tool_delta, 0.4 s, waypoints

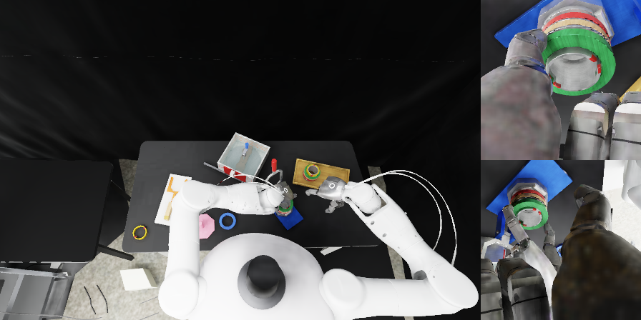R 323 1057 337, 0 100 1, 66 0 -75, 85, tips -53 -54 197, -49 -152 196, -18 -80 94, 2 -80 88, 23 -81 82. L 189 1203 379, -5 100 8, 75 -1 67, 76, tips -50 60 197, -51 151 197, -17 77 97, 3 78 91, 24 78 85. Camera 1295, -1 90 45, 100 1 0

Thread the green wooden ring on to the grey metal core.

R500500500500499501501t500499500i500500500l500500500 L501499501500500500511t499497500i500501500r500500500
